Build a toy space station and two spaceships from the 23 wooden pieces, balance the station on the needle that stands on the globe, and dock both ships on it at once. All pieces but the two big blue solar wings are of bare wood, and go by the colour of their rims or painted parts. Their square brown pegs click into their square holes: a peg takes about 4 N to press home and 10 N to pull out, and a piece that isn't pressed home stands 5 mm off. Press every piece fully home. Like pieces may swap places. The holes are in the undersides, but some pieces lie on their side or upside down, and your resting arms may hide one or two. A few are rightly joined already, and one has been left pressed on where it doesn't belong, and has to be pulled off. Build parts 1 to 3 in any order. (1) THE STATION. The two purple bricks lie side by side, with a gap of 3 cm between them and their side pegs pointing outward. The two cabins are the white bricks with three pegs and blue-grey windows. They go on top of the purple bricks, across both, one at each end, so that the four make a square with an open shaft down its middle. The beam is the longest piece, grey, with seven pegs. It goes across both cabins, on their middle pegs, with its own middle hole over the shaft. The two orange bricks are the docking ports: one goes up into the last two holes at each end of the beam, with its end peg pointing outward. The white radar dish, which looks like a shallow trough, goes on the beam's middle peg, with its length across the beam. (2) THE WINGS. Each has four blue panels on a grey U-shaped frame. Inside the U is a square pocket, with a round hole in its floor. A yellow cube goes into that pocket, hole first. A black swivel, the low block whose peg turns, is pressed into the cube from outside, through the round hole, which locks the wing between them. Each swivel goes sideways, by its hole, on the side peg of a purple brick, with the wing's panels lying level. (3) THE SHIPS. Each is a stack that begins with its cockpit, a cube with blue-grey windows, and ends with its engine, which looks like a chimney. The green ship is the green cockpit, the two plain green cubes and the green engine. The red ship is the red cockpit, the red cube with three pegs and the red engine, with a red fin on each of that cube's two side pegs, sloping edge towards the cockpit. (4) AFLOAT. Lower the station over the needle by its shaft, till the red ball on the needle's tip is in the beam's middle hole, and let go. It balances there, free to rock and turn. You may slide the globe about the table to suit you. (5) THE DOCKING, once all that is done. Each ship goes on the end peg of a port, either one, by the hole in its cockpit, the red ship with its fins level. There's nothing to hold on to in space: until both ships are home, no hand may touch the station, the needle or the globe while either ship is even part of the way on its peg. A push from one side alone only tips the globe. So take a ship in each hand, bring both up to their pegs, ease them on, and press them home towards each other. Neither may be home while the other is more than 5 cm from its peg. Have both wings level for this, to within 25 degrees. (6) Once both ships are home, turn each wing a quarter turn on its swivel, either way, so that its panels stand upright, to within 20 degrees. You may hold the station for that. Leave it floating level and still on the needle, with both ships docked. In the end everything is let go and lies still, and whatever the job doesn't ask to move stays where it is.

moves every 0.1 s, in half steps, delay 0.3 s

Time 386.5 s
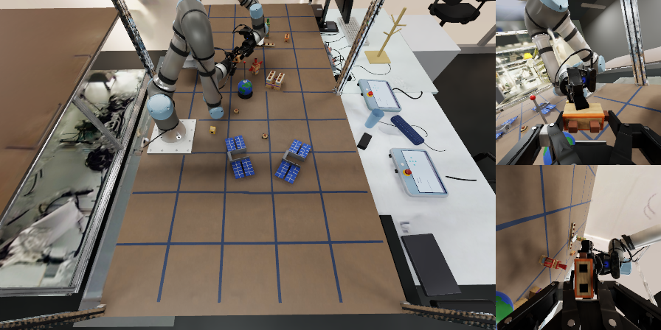C560 R482699556543520588485405529039 L479700553442512419425531558075

hold
hold
hold
hold
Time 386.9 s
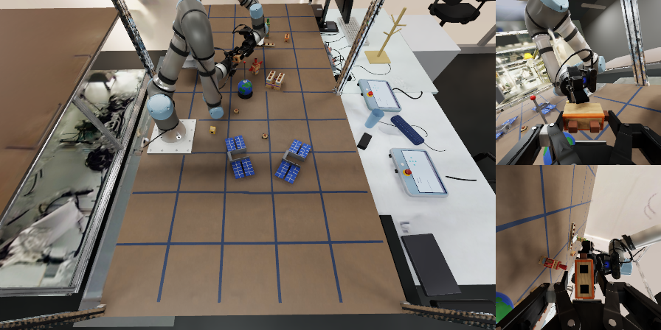C560 R482700556543520588485405529056 L479700553442512419425531558075

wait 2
R496500494
R494498489
R492498483
R491496481
R491494481
R490494483
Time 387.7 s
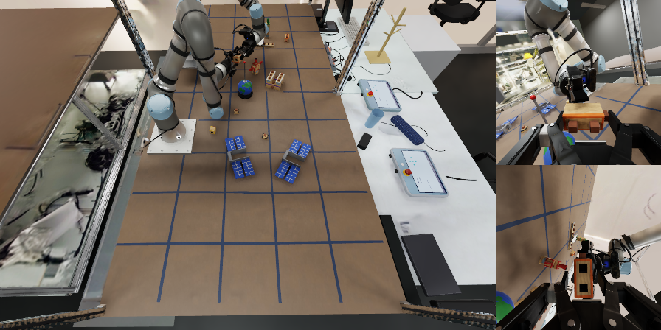C560 R481700555543520588485405529055 L479700553442512419425531558075

R490494483
R491494485
R493494486
R492494488
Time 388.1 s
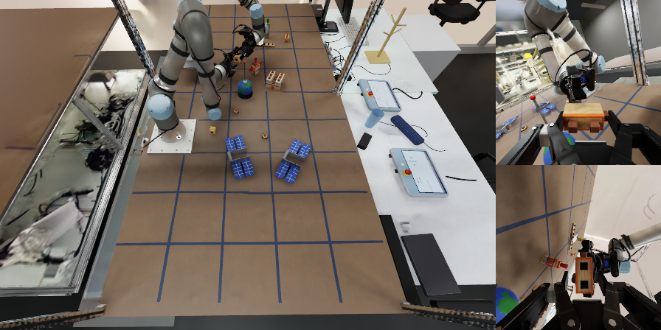C560 R480699553543520588485405529055 L479700553442512419425531558075

R494494489
R493496491
R495496491
R495496491
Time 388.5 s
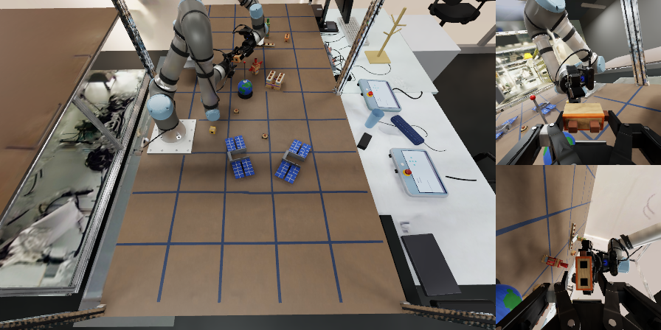C560 R479699551543520588485405529055 L479700553442512419425531558075

R495496491
R494496493
R496496494
R496496494
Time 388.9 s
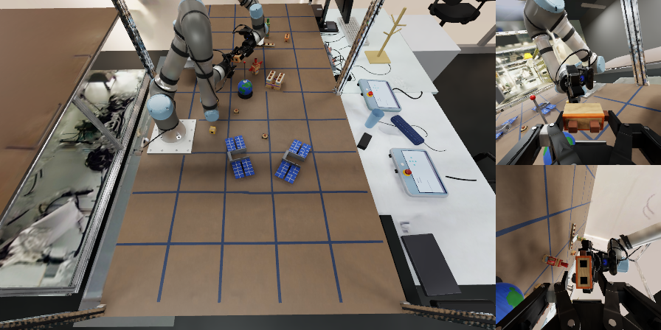C560 R479699550543520588485405529055 L479700553442512419425531558075

R496496494
R497496492
R495496491
R495496491
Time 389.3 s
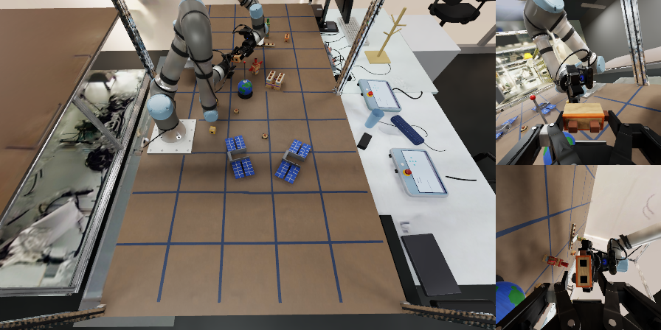C560 R478699549543520588485405529055 L479700553442512419425531558075

R496496494
R497496497
R498496499
hold
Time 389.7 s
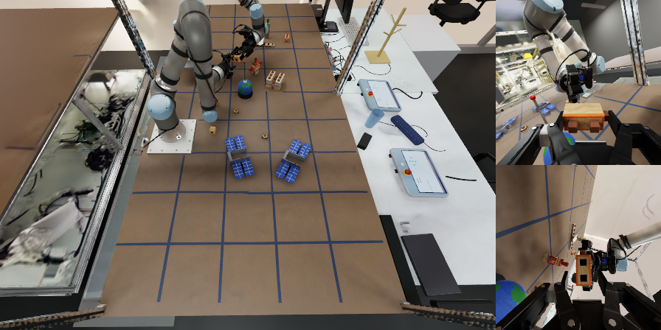C560 R478698548543520588485405529055 L479700553442512419425531558075

hold
hold
hold
hold
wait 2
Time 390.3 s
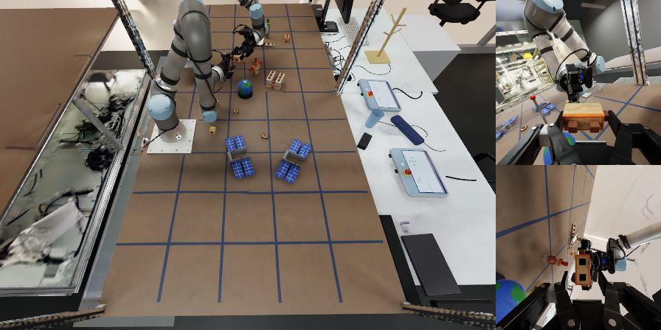C560 R478698548543520588485405529055 L479700553442512419425531558075

L513502515501502494490
L549504552502506479490
L602508612508512456490
L657508686516520433490
L638508665515518441490
L670504725525524428490
L628500676521518446490
L657492736532522436490
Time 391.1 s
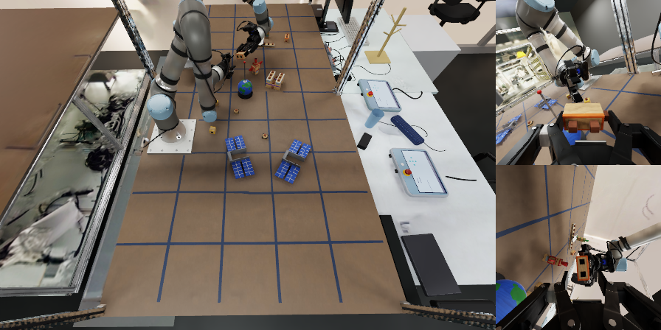C560 R478698548543520588485405529055 L489701564441523422433540562075

L618492685528516451490
L643480743538518442490
L606484688530514456490
L620470731538516453490
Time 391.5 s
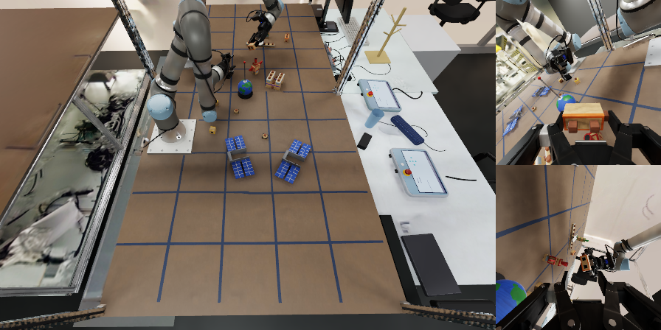C560 R478698548543520588485405529055 L507701588444545431451549572075

L612462739540514454490
L587468691533510464490
L568470660527508473490
L542480603518506484490
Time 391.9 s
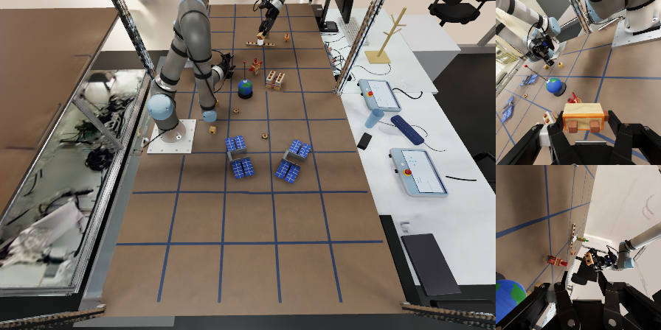C560 R478698548543520588485405529055 L522699614451565442466547582075

L526486561511504490490
L513492534507502494490
L506496516
L503498508
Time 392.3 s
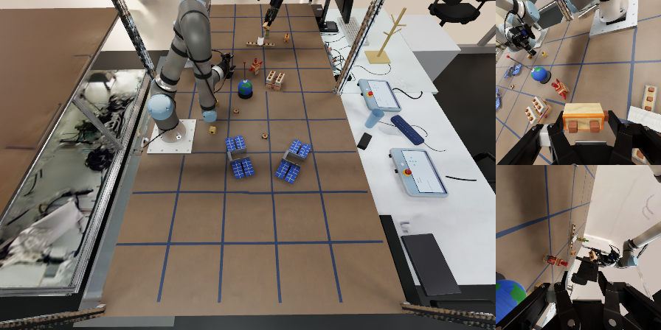C560 R478698548543520588485405529055 L531696634459578452475540588075

hold
hold
hold
hold
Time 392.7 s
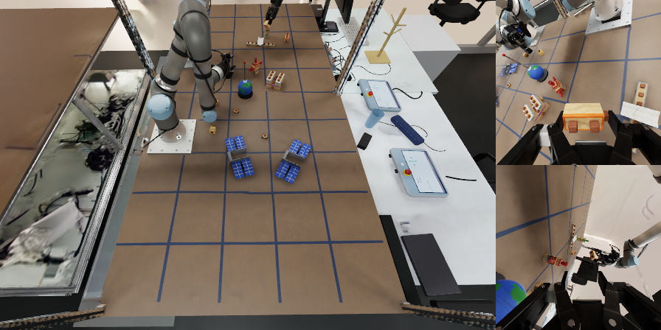C560 R478698548543520588485405529055 L532695637460579454476539589075

hold
L507506505499500497490
L527522527502502490490
L561546561504504480490
L598576601508508466490
L631604644511512455490
L659624685518516444490
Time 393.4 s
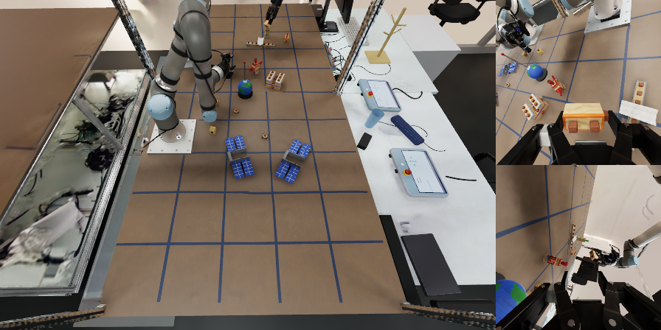C560 R478698548543520588485405529055 L533696638461580455477539589075

L630602653515514454490
L638610678520516450490
L644614700526518446490
L614592663521514457490
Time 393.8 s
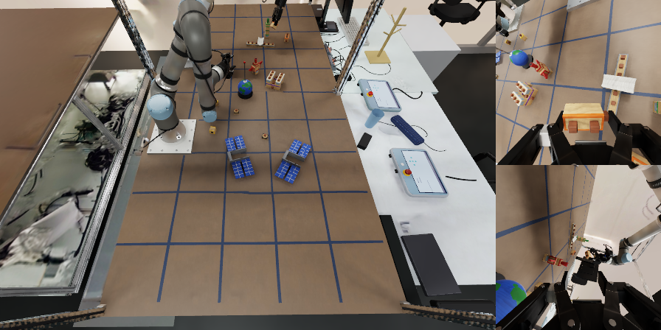C560 R478698548543520588485405529055 L548706654474588460488538592075

L621598688525516452490
L620600705530518450490
L592580664526514461490
L592582680531516459490
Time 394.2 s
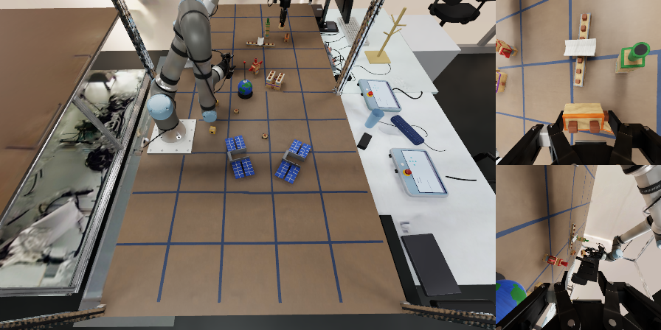C560 R478698548543520588485405529055 L564719675491595470501531595075

L583578680532516462490
L578574682534516462490
L565566666530514465490
L548550630525512474490
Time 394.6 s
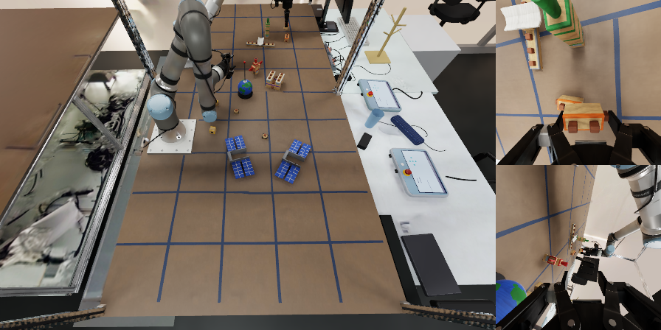C560 R478698548543520588485405529055 L577729697507598481512518598075

L529536584516508483490
L516522548510504491490
L507514525504502495490
L503510512
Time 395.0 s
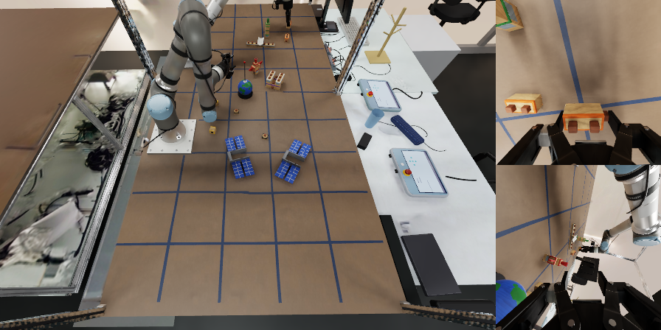C560 R478698548543520588485405529055 L585736717521597493519503598075

L500508504
L499508502
L500506500
L499506497
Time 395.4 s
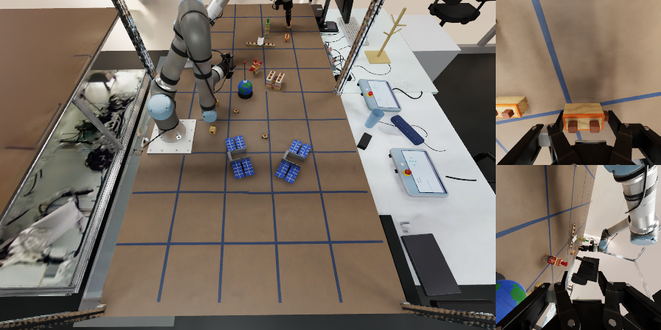C560 R478698548543520588485405529055 L587738722524597496521499598075

L499504497
hold
hold
hold
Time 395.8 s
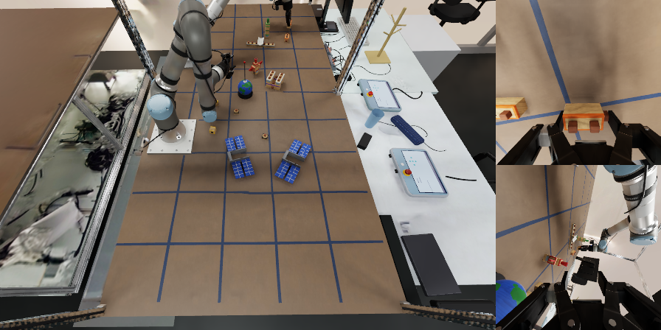C560 R478698548543520588485405529055 L587738722524597495521499598075

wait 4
L502502501
L503506503
L503510503
L505512504502502501490
L505514504
L505512504
L505512504
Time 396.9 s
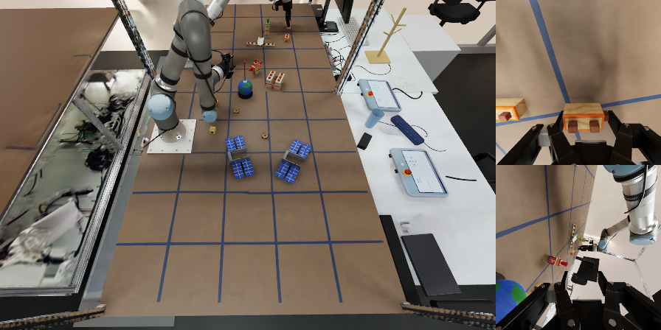C560 R478698548543520588485405529055 L587739722524597495521500598075

L505510504
L503508503
L503508503
L503508503
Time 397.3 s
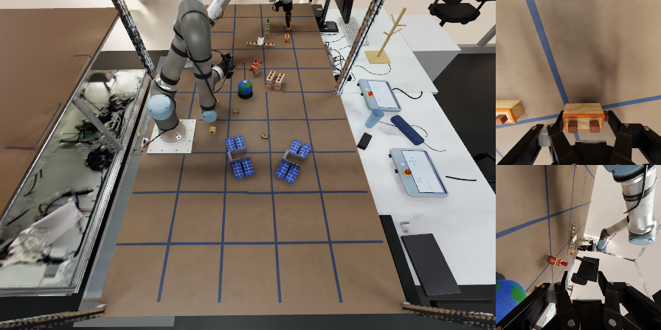C560 R478698548543520588485405529055 L587741722524597495521499598075

L503508503
L501508503
L501508503
L501508503
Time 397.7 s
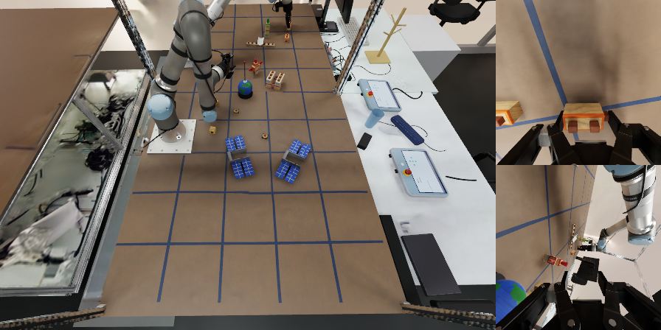C560 R478698548543520588485405529055 L587742722524597496521499598075

L502508501
L500510500
L500510500
L500510500
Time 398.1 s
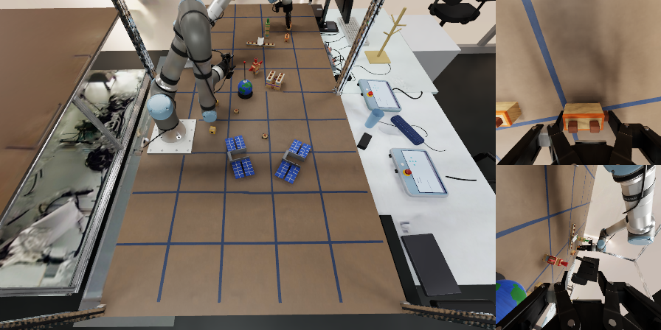C560 R478698548543520588485405529055 L587743722524597496521499598075

L500510500
L500508500
L500506500
L500504500
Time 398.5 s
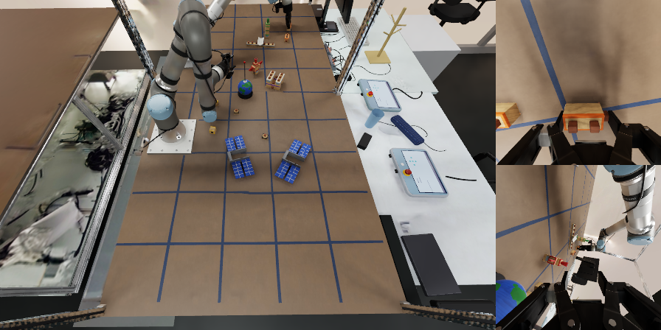C560 R478698548543520588485405529055 L587744722524597496521499598075

hold
hold
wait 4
L500500500500500500514
L500500500500500500513
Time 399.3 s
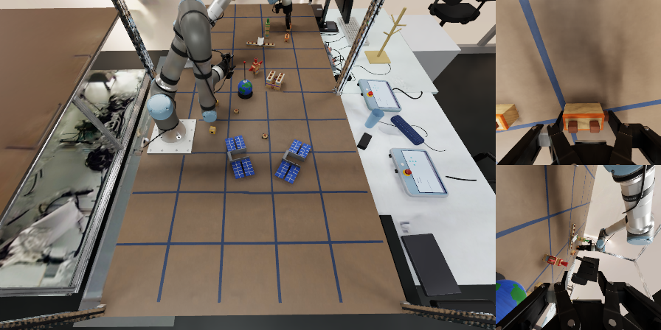C560 R478698548543520588485405529055 L587744722524597496522499598075

L500500500500500500513
L500500500500500500513
L500500500500500500512
hold
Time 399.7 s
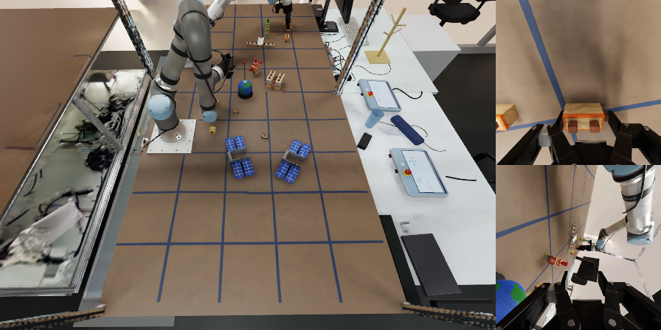C560 R478698548543520588485405529055 L587744722524597496522499598075

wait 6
L495460502
L488420503
L488378503
L489346504
L494330504
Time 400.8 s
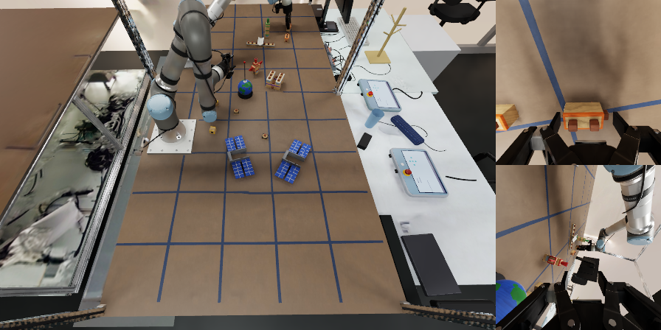C560 R478698548543520588485405529055 L587744722524597496522499598088

L497322503
L498318504
L498360504
L499358502
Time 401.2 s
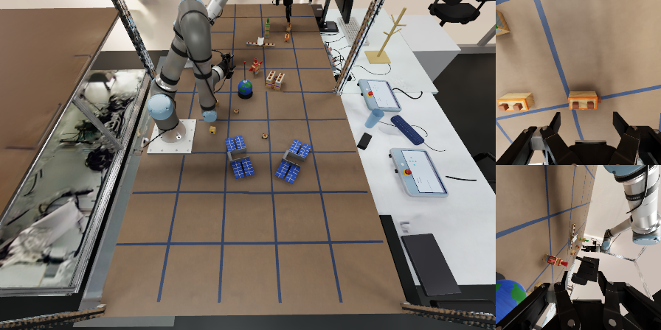C560 R478698548543520588485405529055 L586728722523597495522499598088

L499354502
L499342502
L499370502501500498482
L499404502501500498482
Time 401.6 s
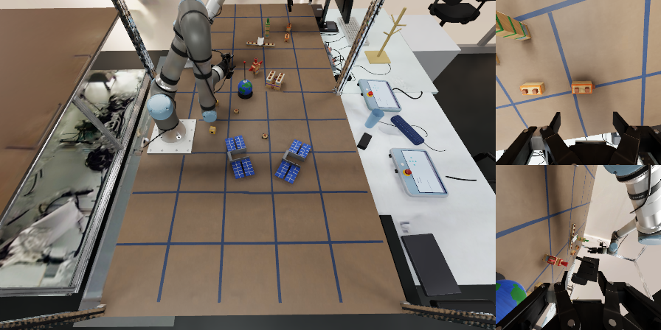C560 R478698548543520588485405529055 L586710723523597495522499598088

L499440502501500498482
L499466502
L499480502500500500493
L499486502
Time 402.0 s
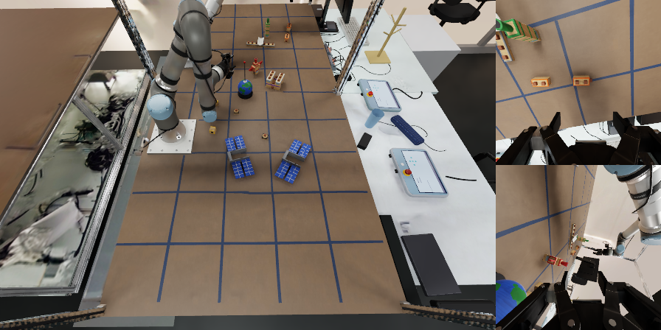C560 R478698548543520588485405529055 L586695723523597496522499598082

L499490502
L499494502
hold
hold
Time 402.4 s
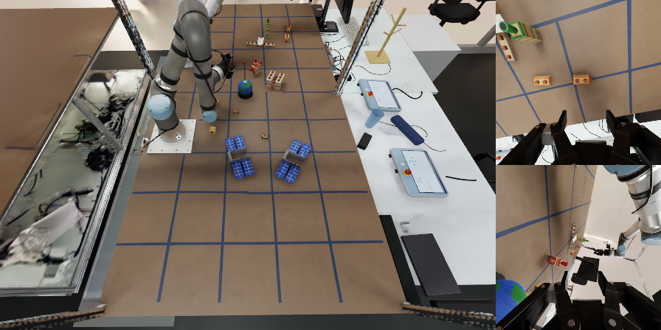C560 R478698548543520588485405529055 L586692723523597496522499598069

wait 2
L499504497500502500500
L494510489502508501500
L486518477504518502500
L475526458507530503500
L463536440511542505500
